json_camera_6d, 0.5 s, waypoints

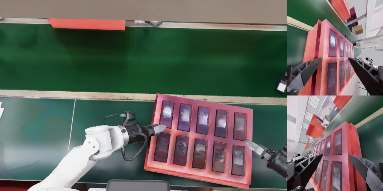R 412 191 872, -55 -45 70, 66 28 70, 80. L 52 129 890, 80 -11 59, 57 -15 -80, 80. Camera 1067, 0 -34 -94
{"right": {"position": [0.412, 0.191, 0.872], "rotation": [0.508, -0.849, -0.146, 0.663, 0.277, 0.695], "gripper": 0.080}, "left": {"position": [0.052, 0.129, 0.890], "rotation": [-0.178, -0.982, 0.060, 0.574, -0.153, -0.805], "gripper": 0.080}}

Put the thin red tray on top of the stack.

{"right": {"position": [0.408, 0.190, 0.877], "rotation": [0.506, -0.850, -0.144, 0.653, 0.268, 0.708], "gripper": 0.080}, "left": {"position": [0.057, 0.136, 0.891], "rotation": [-0.175, -0.982, 0.067, 0.561, -0.155, -0.813], "gripper": 0.080}}
